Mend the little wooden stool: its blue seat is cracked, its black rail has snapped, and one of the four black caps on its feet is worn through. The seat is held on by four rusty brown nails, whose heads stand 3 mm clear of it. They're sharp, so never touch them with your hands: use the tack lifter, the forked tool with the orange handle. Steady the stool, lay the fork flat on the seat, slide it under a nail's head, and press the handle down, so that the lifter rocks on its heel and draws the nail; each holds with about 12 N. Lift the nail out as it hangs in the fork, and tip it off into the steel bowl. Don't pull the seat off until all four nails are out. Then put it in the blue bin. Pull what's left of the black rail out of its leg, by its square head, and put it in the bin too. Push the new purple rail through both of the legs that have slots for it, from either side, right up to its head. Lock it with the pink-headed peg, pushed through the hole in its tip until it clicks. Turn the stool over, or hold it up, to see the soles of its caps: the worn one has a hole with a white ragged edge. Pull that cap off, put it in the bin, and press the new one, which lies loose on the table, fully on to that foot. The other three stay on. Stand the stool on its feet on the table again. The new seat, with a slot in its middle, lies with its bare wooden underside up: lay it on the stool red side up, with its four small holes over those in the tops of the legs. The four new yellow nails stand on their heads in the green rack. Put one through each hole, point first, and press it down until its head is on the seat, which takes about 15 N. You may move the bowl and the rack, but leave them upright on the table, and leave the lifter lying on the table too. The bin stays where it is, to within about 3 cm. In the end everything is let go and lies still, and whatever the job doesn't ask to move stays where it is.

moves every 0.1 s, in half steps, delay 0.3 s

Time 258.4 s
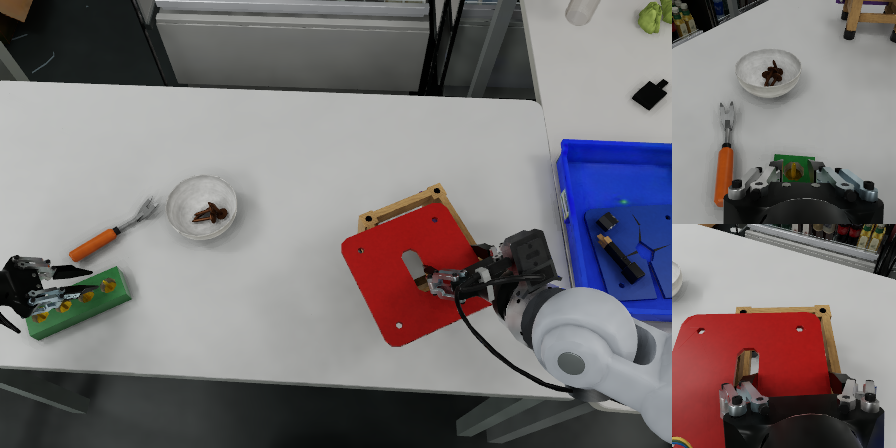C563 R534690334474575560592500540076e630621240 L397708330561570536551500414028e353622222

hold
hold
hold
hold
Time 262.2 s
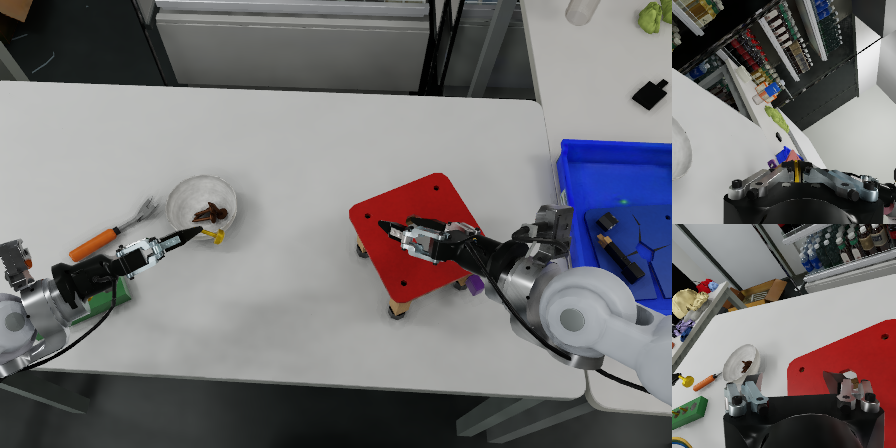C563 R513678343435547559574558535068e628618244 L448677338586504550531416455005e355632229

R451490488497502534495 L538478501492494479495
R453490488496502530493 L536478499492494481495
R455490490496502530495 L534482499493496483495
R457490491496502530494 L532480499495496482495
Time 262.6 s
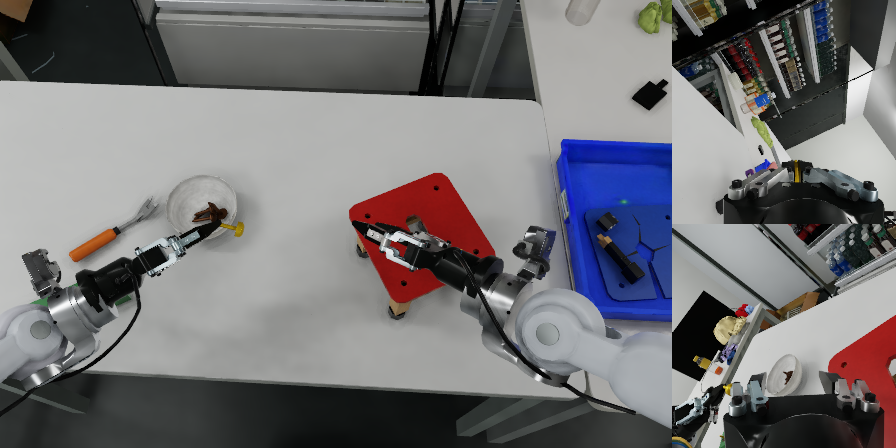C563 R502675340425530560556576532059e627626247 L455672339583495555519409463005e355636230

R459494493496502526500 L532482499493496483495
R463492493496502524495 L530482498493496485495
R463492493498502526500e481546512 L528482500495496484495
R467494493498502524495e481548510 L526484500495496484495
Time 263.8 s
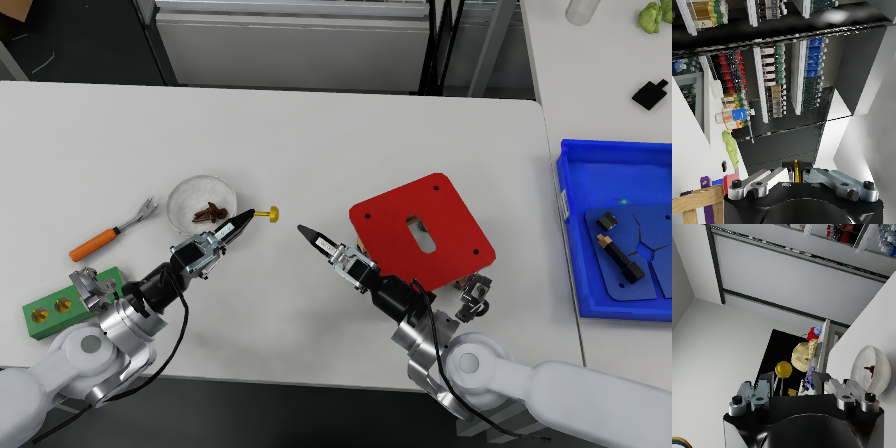C563 R482669335421494562513596526043e616646255 L466666340575481563498404474005e358644233

R492498501498502506500
R488494499501502508500
R484494497499500510500
R490498501499500508500
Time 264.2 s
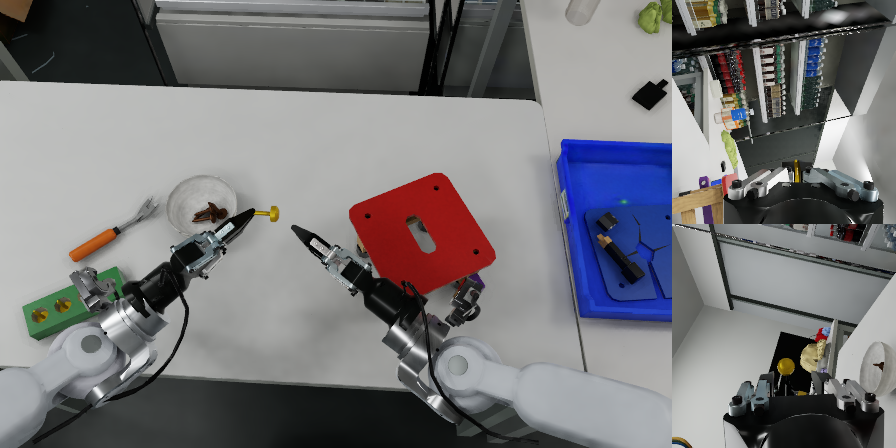C563 R480669335422490562507596526043e614649256 L467665340575481563498404473005e358644233

Re496514494
hold
hold
hold
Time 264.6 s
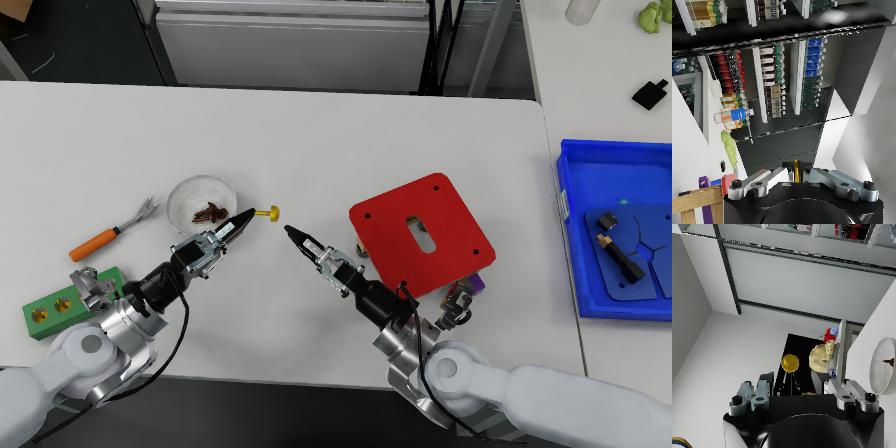C563 R477668334423485562502597525043e612652257 L467665340575481563498404473005e358644233

hold
R495498506
R489496511500500496500
R480492520500500494500
R472486528502500494500
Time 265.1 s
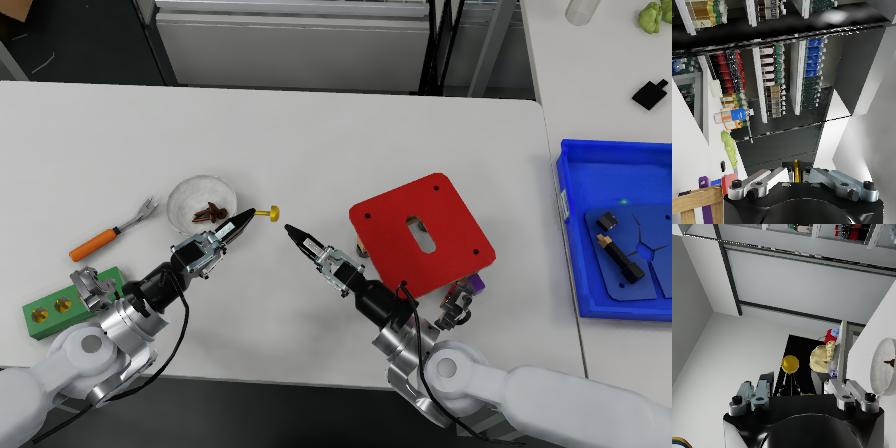C563 R477668335423485562502597525043e611653257 L467665340575481563498404473005e358644233

R474488524
R480490520
R489496511500500500460
R496496504500500500460
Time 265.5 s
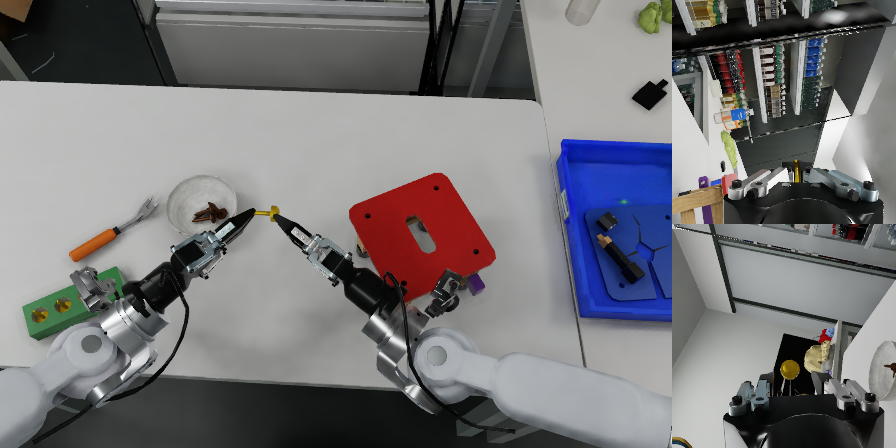C563 R473667339423488562505597525043e609652260 L467665340575481563498404473005e358644233

R500500502500500500469
R500500502500500500479
R500500500500500500479 L500500500500500500521
R500500500500500500479 L500500500500500500521
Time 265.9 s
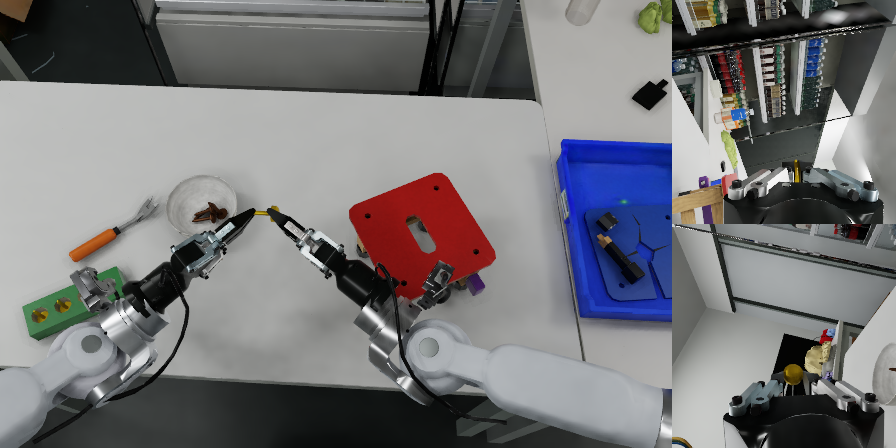C563 R471666340423488562506597525022e607652262 L467665340575481563498404474005e358644233

L500500500500500500517
L500500500500500500505
hold
hold
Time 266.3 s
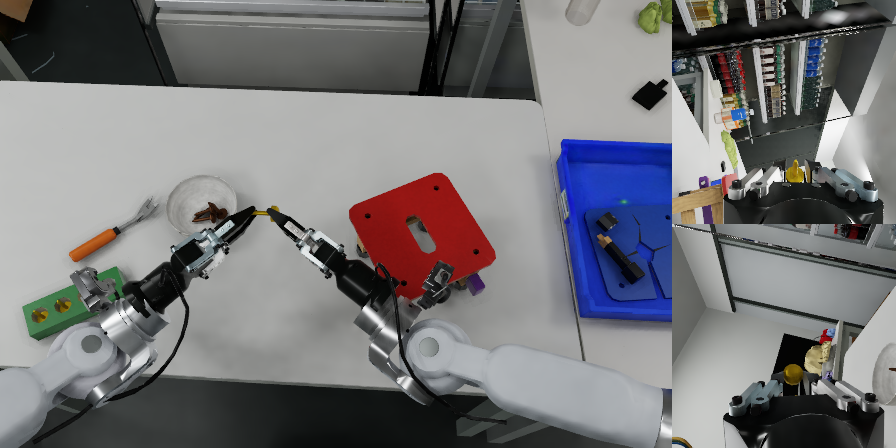C563 R471666340423488562506597525022e607652262 L467665340575481563498404474023e358644233

hold
L489502491
L478506482
R510504505501498486490 L456518477505504512500
R523508508502496470490 L444528476508508521500
R533504511505496463490 L431534490510508529500
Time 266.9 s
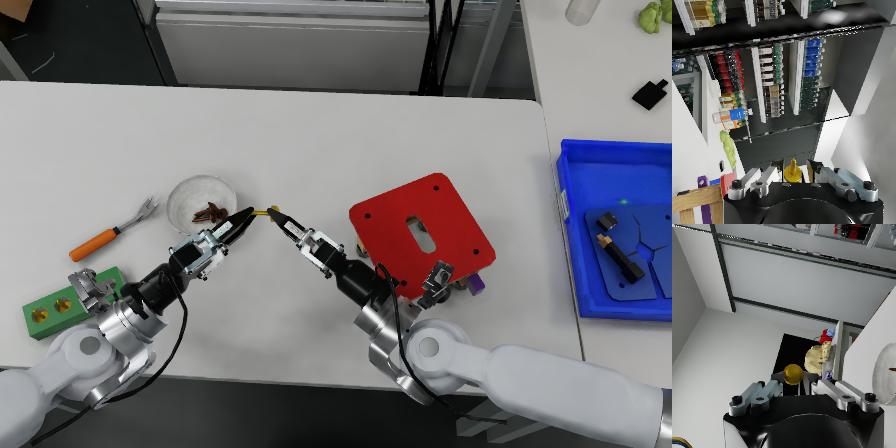C563 R471666340423488562506597525022e607651262 L465665339575480563498404473025e358642232

R531504510503496462490e531452489 L433536491513510533500
R531506510503496462490e527458488 L429534496515510535500
R531498510505494465490 L428532498515510535500
R531500512505494463490 L428530498515510535500
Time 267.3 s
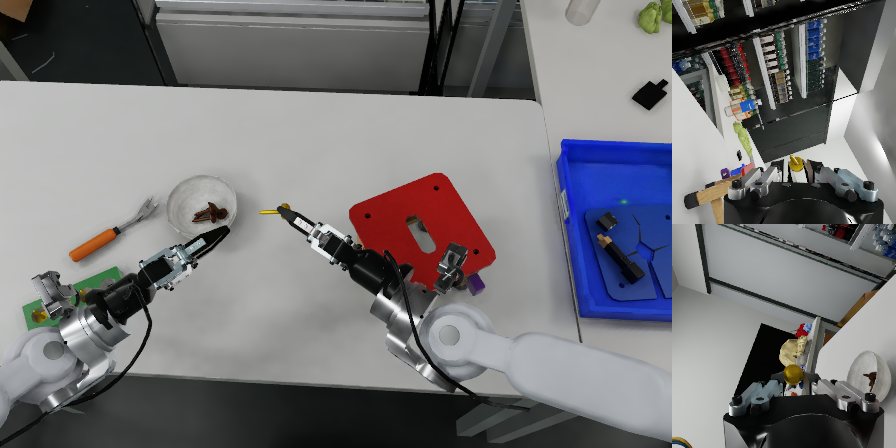C563 R475669342420505560525593526022e612643262 L456670334582488556510406466025e355634228

R533506511503496462490 L428528498515510535500
R531504510503496464490 L428528498515510535500
R531506510503496464490 L430530498515510535500
R531506512503496464490 L430528498515510535500
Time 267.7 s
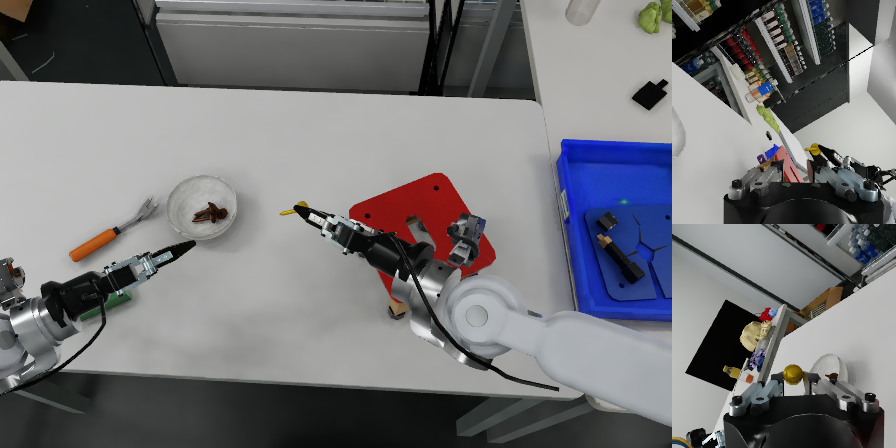C563 R480671344421523557546584529022e616635261 L445676332587502549526414456025e354629225

R531506512505494463490e500472504 L427528496515510535500
R531506512505494461490e497476506 L428526498515510535500
R531504514503496464490 L428526498517510535500
R527498514503496466490 L430524498517508533500
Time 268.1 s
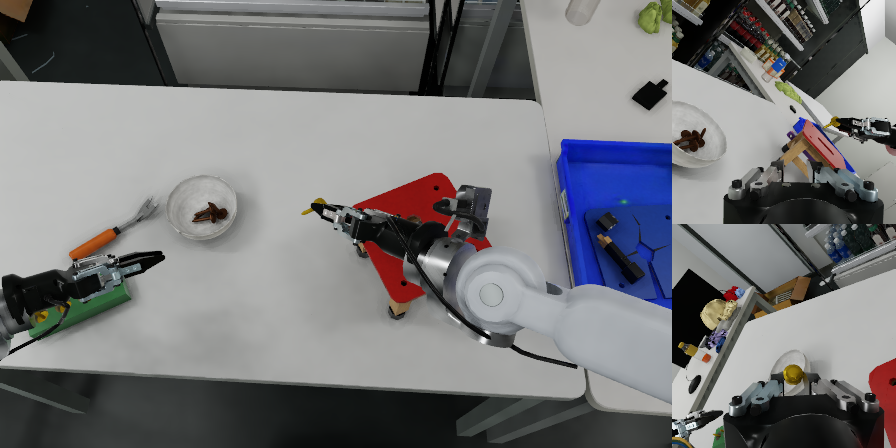C563 R487673346430545555568566532022e617625262 L430683330589521541543431442025e353624223

R529504514503496464490 L432524498515508531500
R529508512503494462490 L438522497513510531500
R529508512503494462490 L440520497512508529500
R529506512503496464490 L442518497514508527500
